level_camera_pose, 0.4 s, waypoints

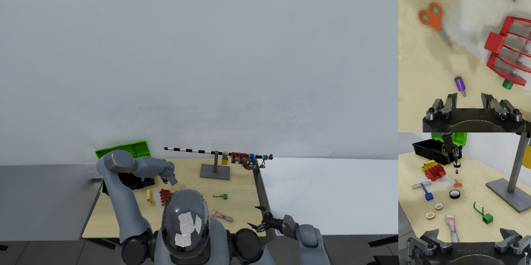R 270 1040 296, -67 57 47, 57 0 82, 103. L -261 1179 580, -12 97 22, -79 4 -61, 43. Camera 1242, -2 74 68, 100 3 0
R567760324433557547557500582103 L435795395488597522421504439043

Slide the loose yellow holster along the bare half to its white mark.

L428791388501596529403508478043
